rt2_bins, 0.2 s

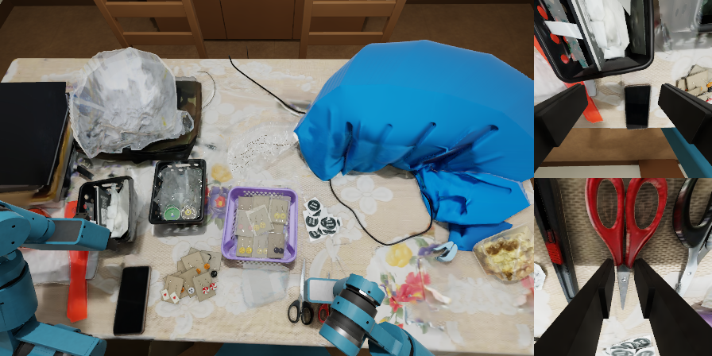R 383 -138 17, -1 0 -100, 4 100 0, 20. L 467 414 141, 1 0 -100, 1 -100 0, 72. Camera 369 -3 766, 40 4 -92, 3 -100 -3

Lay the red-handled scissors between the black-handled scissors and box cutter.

0 128 128 128 128 127 126 138 128 128 128 128 128 128 0
